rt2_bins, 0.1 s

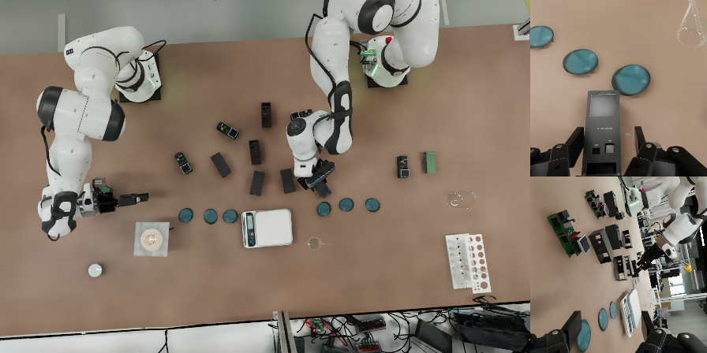R 480 -476 126, -9 97 -25, 18 26 95, 69. L 471 188 52, 48 27 -83, 51 -86 1, 57. Camera 584 -39 1525, -11 1 -99, 7 100 0

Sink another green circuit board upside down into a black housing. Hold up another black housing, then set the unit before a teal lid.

0 130 118 126 119 131 128 56 126 127 136 128 128 128 82
